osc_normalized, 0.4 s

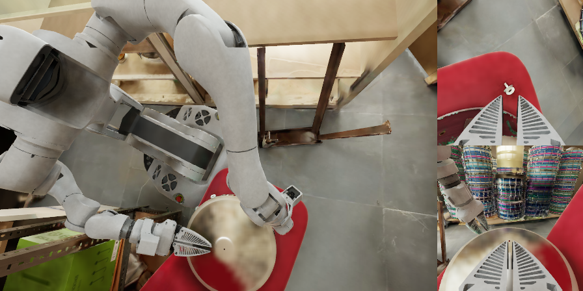R 417 -252 630, 91 20 -36, 21 -98 0, 7. L 613 -72 506, 31 -15 -94, 89 -30 34, 29. Camera 491 5 1253, -30 10 -95, 87 45 -22

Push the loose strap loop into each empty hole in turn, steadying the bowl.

[0.000, 0.000, 0.000, 0.000, 0.000, 0.000, 0.86, 0.013, 0.002, 0.050, -0.247, 0.223, 0.693, 0.50]
